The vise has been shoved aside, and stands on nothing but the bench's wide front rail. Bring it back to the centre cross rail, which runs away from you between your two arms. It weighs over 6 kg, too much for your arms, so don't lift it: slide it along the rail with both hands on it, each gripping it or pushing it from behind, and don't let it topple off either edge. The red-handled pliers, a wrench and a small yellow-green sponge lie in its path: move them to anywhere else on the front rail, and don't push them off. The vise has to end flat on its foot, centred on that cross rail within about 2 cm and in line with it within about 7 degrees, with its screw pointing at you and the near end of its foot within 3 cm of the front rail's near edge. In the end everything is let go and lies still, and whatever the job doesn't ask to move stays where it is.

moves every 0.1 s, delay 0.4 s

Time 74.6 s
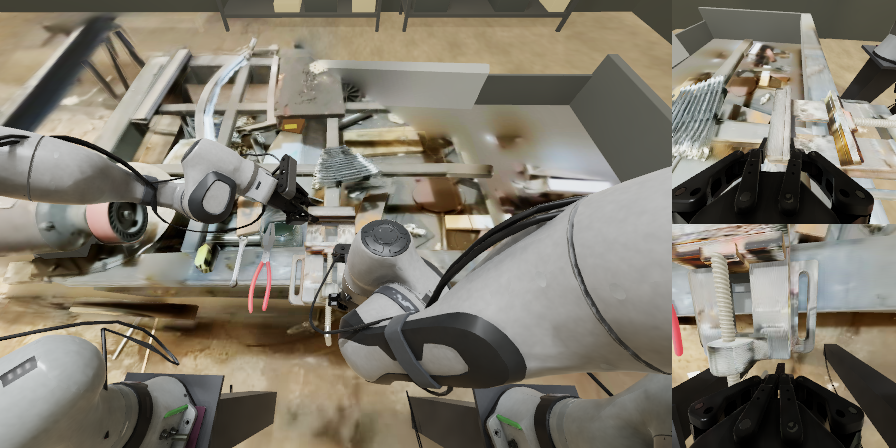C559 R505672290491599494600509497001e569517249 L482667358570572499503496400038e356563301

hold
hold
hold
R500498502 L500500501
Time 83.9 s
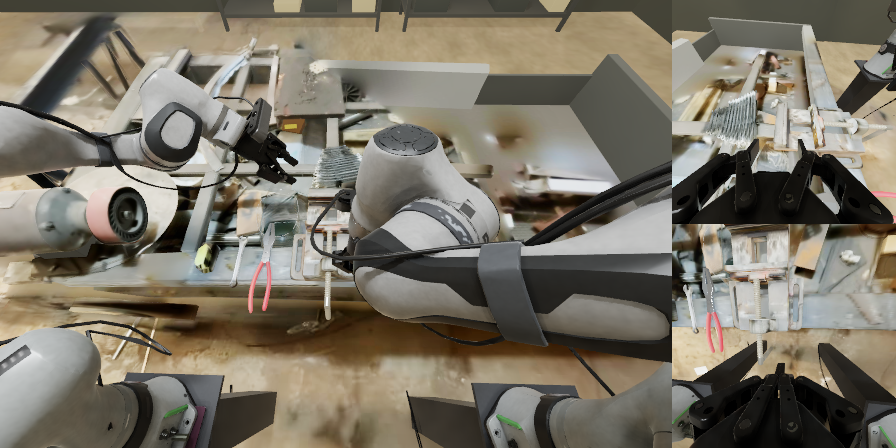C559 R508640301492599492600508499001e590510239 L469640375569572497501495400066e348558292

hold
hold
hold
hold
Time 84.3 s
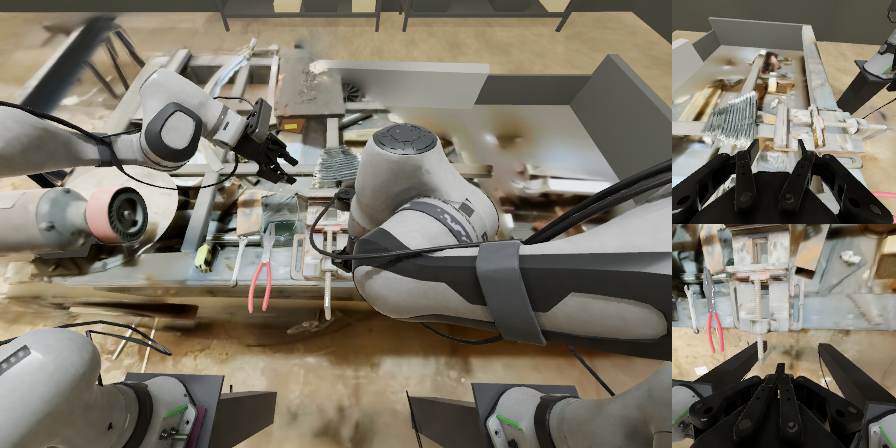C559 R508640301492599492600508499001e590511239 L469640375569572497501494400066e348558292

done
